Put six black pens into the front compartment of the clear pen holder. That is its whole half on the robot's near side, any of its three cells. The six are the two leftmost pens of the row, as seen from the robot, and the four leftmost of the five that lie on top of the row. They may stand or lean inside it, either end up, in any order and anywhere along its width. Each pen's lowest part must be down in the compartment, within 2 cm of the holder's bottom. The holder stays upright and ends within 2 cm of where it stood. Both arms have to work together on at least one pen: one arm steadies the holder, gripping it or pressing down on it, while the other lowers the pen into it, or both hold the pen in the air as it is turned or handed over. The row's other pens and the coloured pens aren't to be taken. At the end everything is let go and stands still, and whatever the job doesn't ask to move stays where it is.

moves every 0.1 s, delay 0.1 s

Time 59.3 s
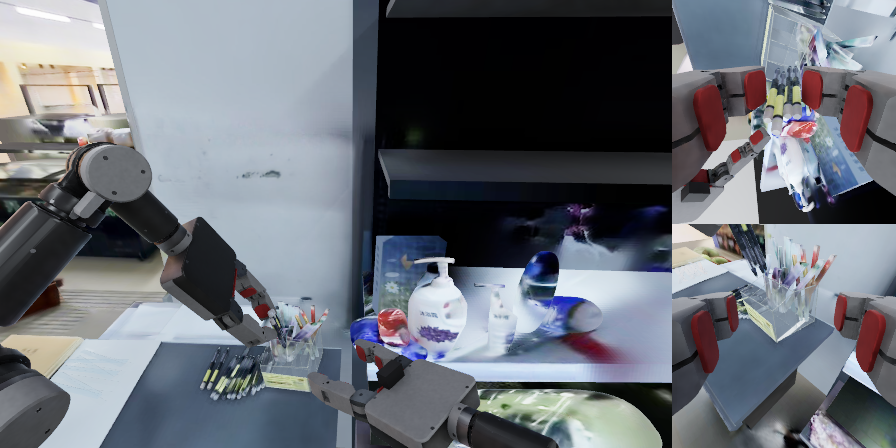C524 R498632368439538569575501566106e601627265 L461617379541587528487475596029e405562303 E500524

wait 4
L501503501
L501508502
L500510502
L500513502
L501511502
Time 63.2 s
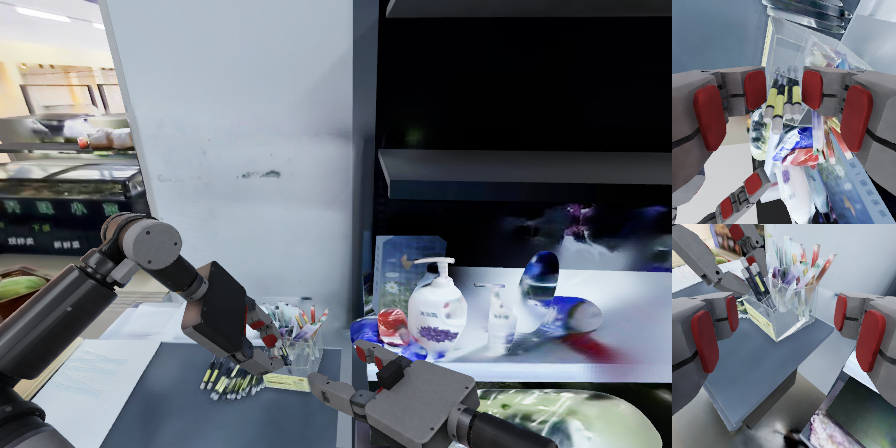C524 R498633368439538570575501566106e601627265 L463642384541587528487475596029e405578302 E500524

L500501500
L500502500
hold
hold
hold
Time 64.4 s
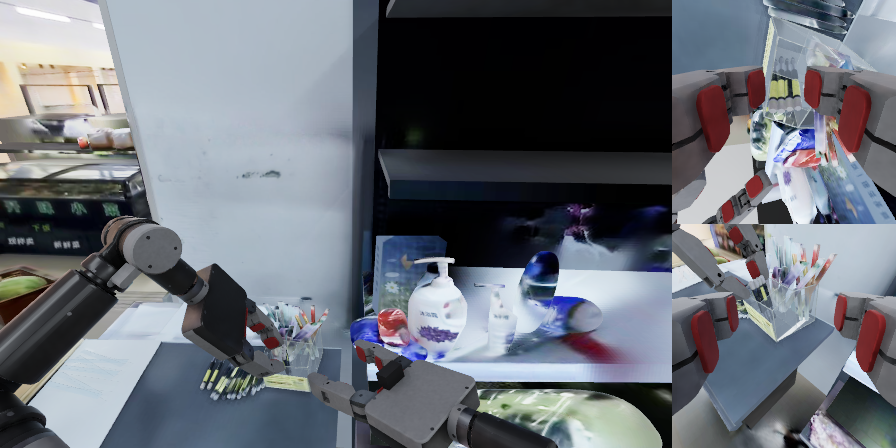C524 R498633368439538570575501566106e601627265 L463643383541587528487475596040e405580302 E500524

L500500497500500500507
L499494496501501501500
L499488496502502501500
L497481495505504502500
L495476494507506503500
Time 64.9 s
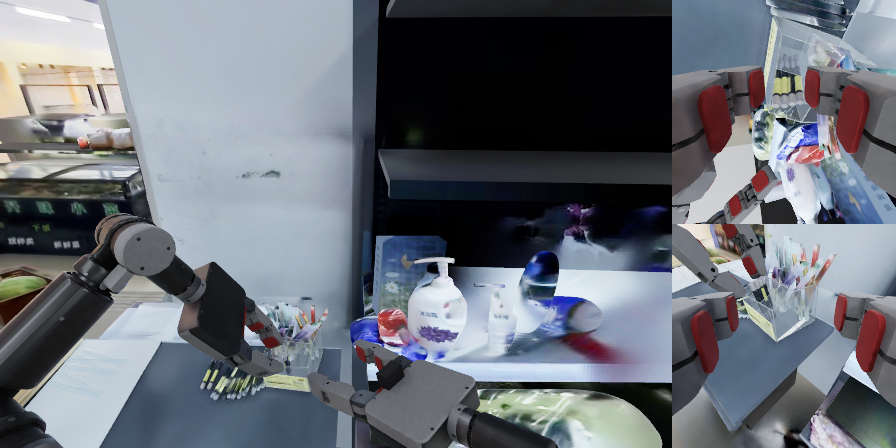C524 R498633368439538570575501566106e601627265 L463641381541587529489473596046e404581301 E500524

L493480495510507503500
L491484496512509504500
L490492497512510506500
L489496499513509507500
L489497499513509507500
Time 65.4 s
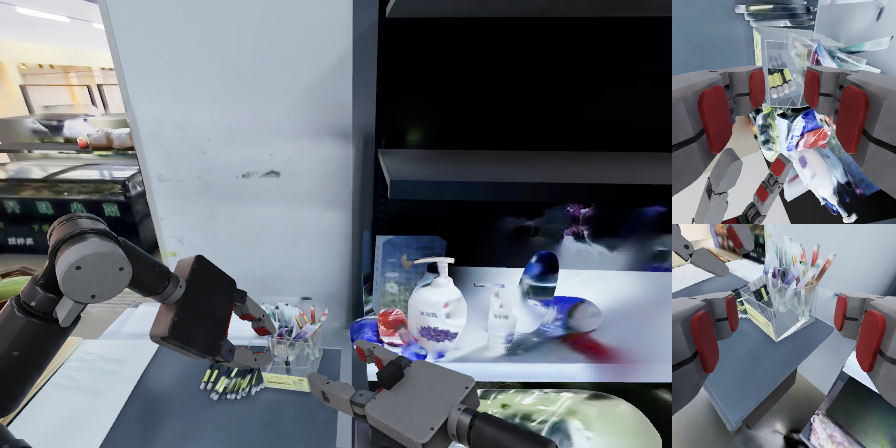C524 R498633368439538570575501566106e601627265 L458631380539582541508452588045e399590299 E500524

L489499498512510507500
L489499498512510508500
L489499499513509508500e490519489
L488501500512508508510e489520487
L487504500511508508510
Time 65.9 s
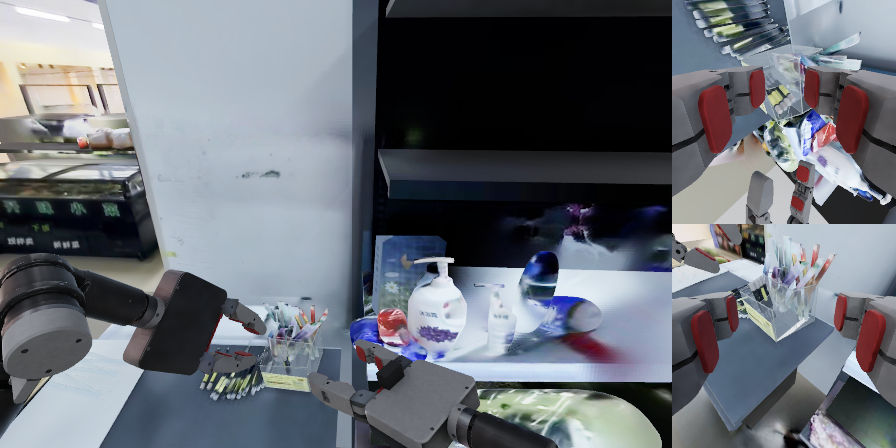C524 R498633368439538570575501566106e601627265 L451630379536576555530435570049e393600294 E500524

L491503500507505506500
L491504501506504505515
L489505502508506506513
L489506501508505507500
L488506502508504507511
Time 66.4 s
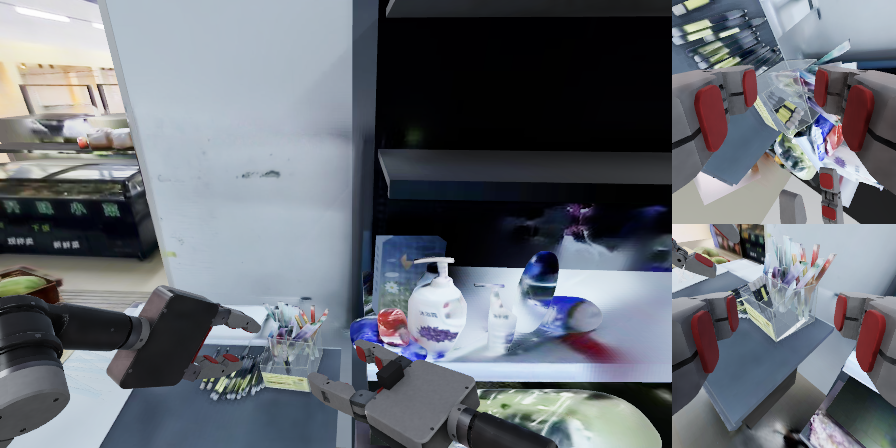C524 R498633368439538570575501566106e601627265 L446632381533570563546430554064e385607288 E500524

L488506502508505507514
L488506501507505507500
L488506501507505508512
L488506502508505508513e491512483
L489506502507504507500e492512482
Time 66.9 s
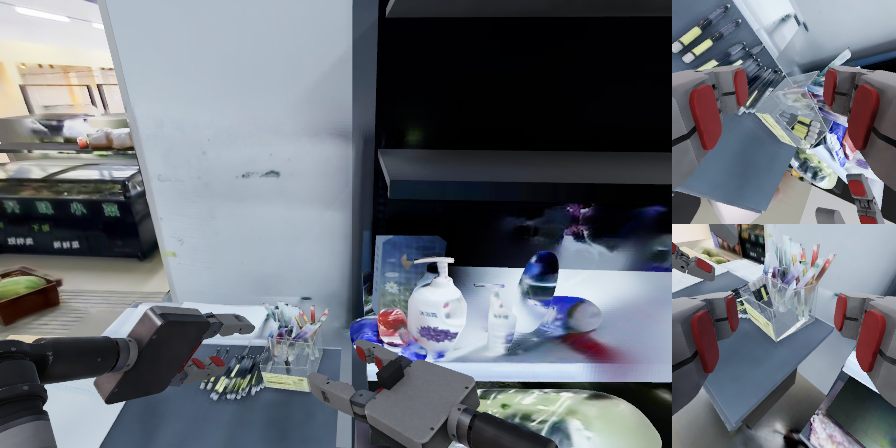C524 R498633368439538570575501566106e601627265 L440634382530565570559430540084e378612282 E500524

L488507501507504508511
L488507502508505509512
L488507502507504508500
L488507501507503508506
L488508502507503508506
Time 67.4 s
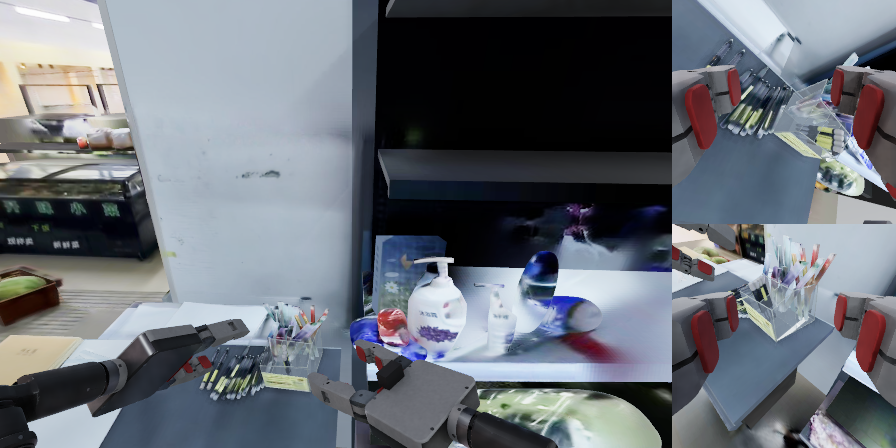C524 R498633368439538570575501566106e601627265 L433637385526557578573436522101e372618272 E500524

L489509502507504508500
L489508502507503509500
L488510502506503509500
L488509502506503508500
L492508500503501505500
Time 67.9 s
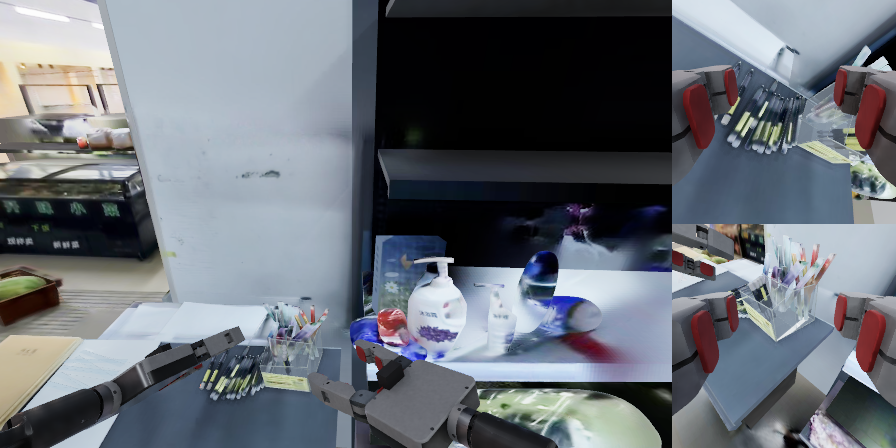C524 R498633368439538570575501566106e601627265 L429641386524550583583445509105e367620263 E500524

L493506501504501505500
L491506503506503508500
L488510503506503509500e490499486
L492506502504501505500
L492507501504501506500
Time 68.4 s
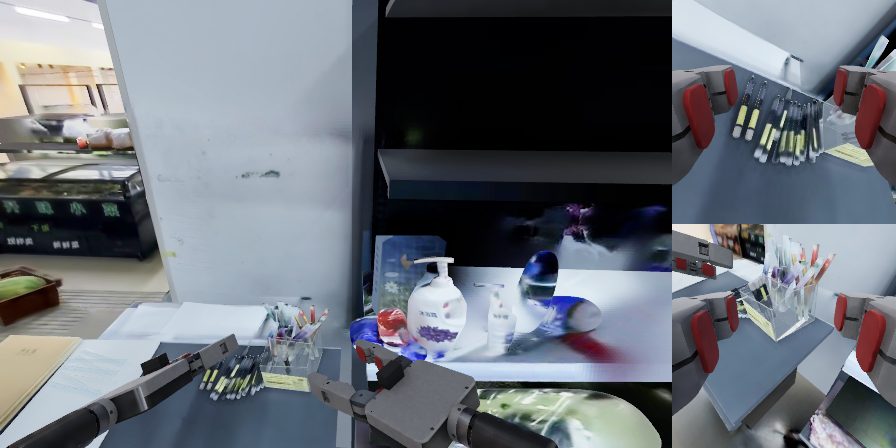C524 R498633368439538570575501566106e601627265 L423645388521544587591458500105e363622255 E500524

L491507502506502508500
L489509502506501509500
L492506502504501506500
L492506502503501506500e498500493
L490507503505501508500
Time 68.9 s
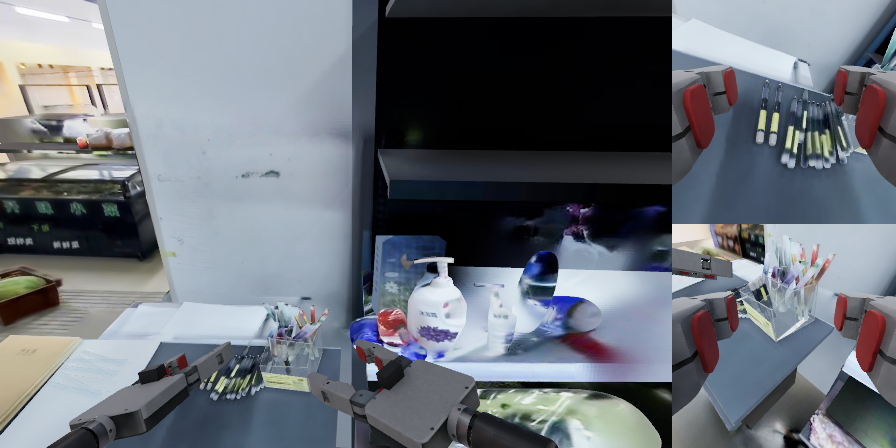C524 R498633368439538570575501566106e601627265 L419649389518538591595470494106e363624249 E500524

L490507502505501508500
L492506501504500506500
L493505502504500505500
L493505502503501505500
L492505502503500505500
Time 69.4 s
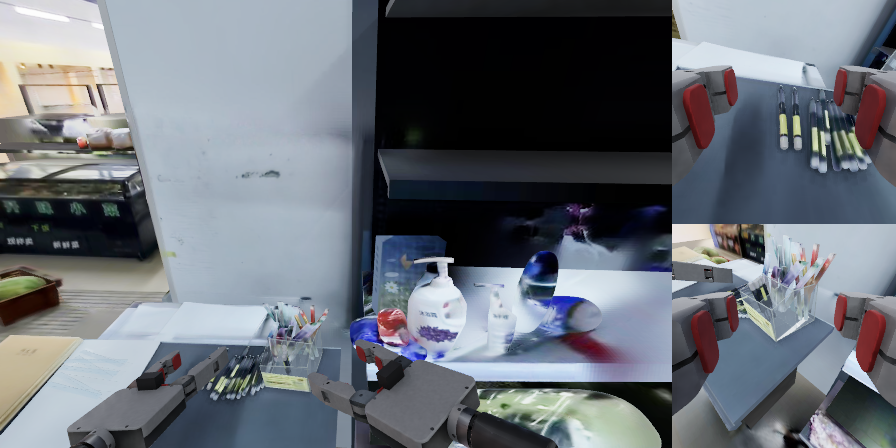C524 R498633368439538570575501566106e601627265 L415652391515532594598484490106e366626244 E500524

L493504502503500505500
L494504501503500504500
L495503501503500504500
L496502501
L497500501501500502500
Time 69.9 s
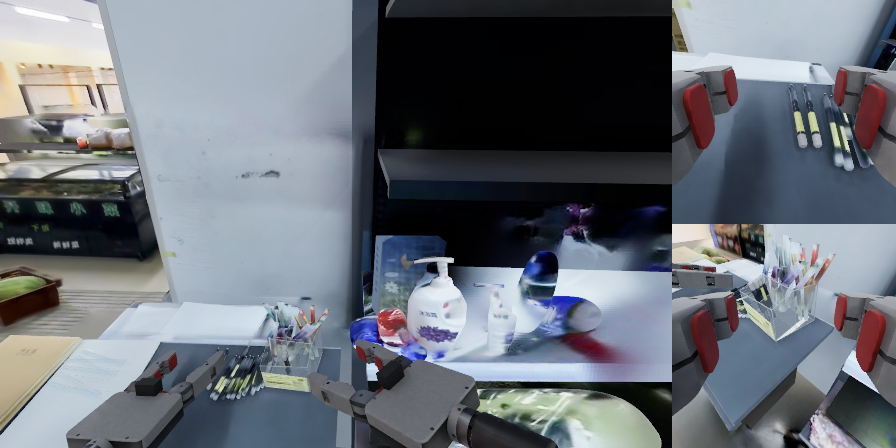C524 R498633368439538570575501566106e601627265 L412654392513528595599493488105e369628240 E500524

L497501501
L496502501501500502500
L497502501502500502500
L497502500502499502500
L496501500
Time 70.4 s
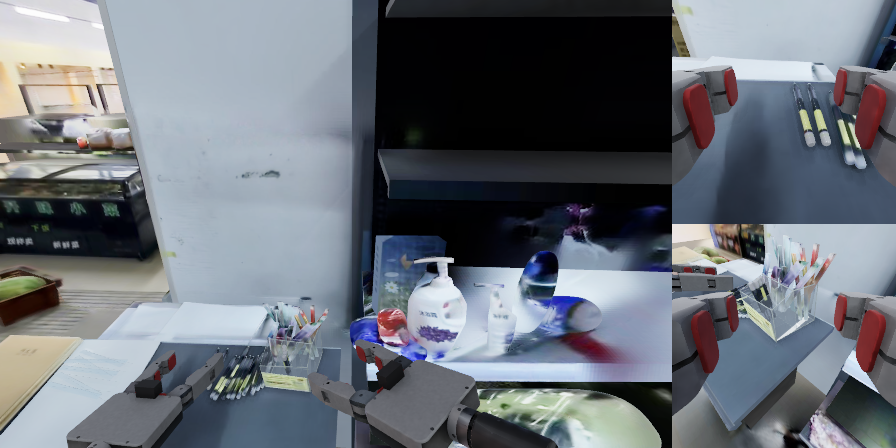C524 R498633368439538570575501566106e601627265 L411656392513526596599497488105e372629239 E500524

L498501501501500501500e501500499
L498501501
L497500500501500502500
L497500500
L498501501501500501500
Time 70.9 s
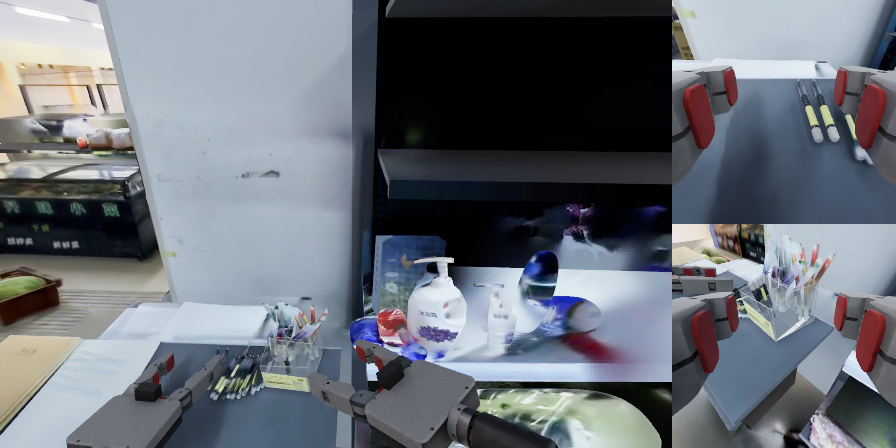C524 R498633368439538570575501566106e601627265 L410657392512525596599500488106e373629238 E500524

hold
L498499500
L498500500500500501500
L498501500
L499501500501500501500
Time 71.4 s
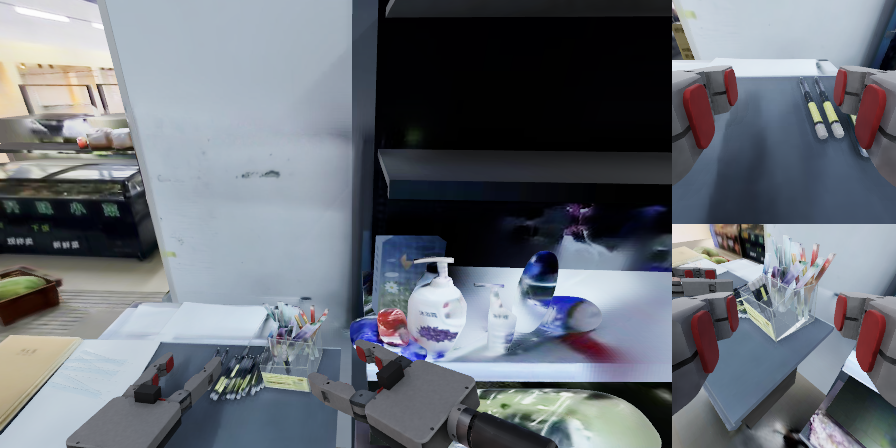C524 R498633368439538570575501566106e601627265 L409658392512525596599501487106e374630237 E500524

L499501501
L498501501
hold
hold
hold
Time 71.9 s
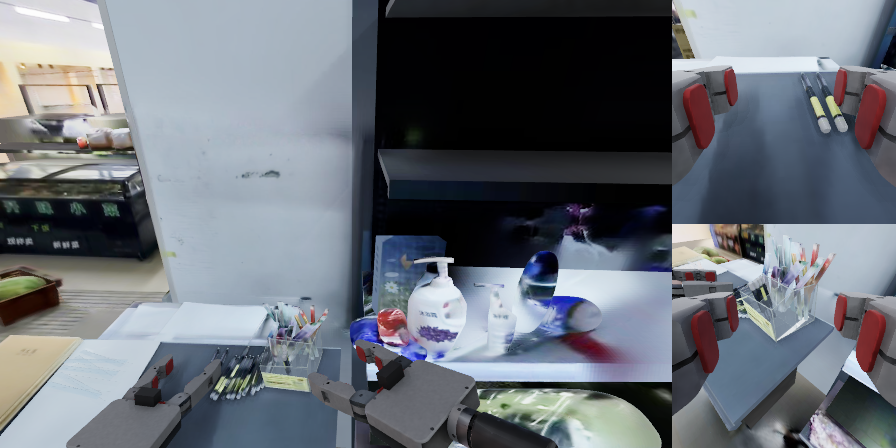C524 R498633368439538570575501566106e601627265 L409660392511525596599502488106e374630237 E500524

hold
hold
L499500500
L498500500
L498499500
L498500500
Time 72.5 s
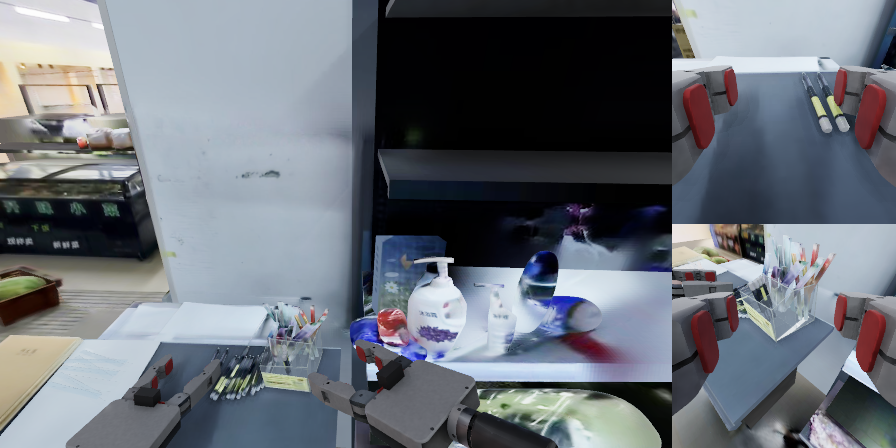C524 R498633368439538570575501566106e601627265 L409660392511524596599502488106e374630237 E500524

hold
L499501500
L499501500
L499501500
L500502500
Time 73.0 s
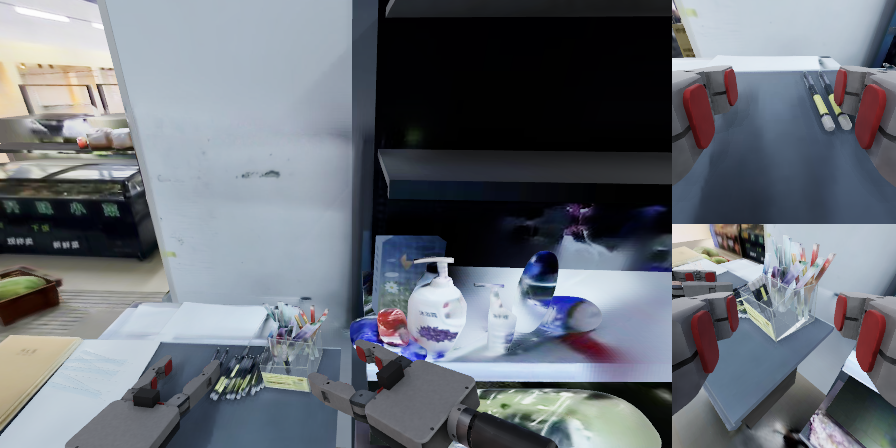C524 R498633368439538570575501566106e601627265 L408661392512524596599502488106e373629237 E500524

hold
L500501500
L500500500
L500500500
hold
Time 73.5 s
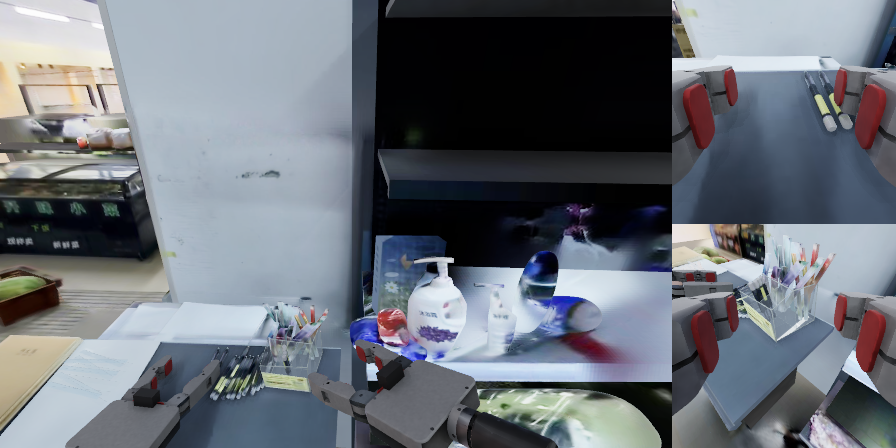C524 R498633368439538570575501566106e601627265 L408661392511524596599502488105e373629238 E500524

hold
hold
L500500500
L499501500
L497501500
L495501501
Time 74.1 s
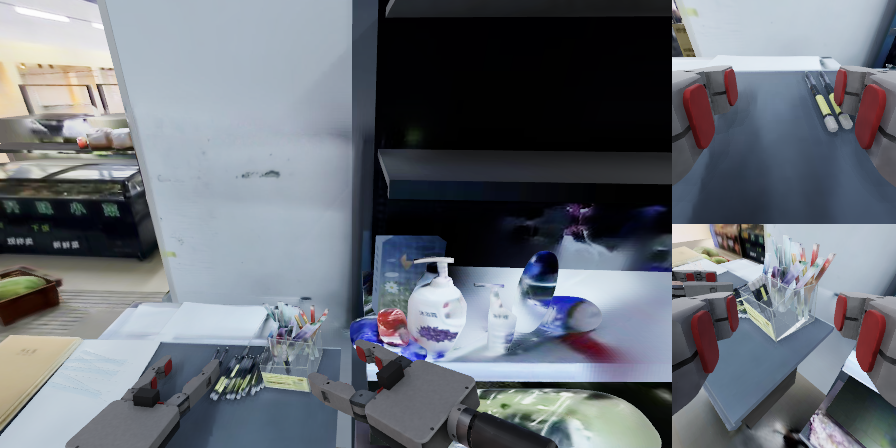C524 R498633368439538570575501566106e601627265 L407661393511524596599502488105e372629238 E500524

L492500501
L490500501
L489499501
L489499501
L489500501
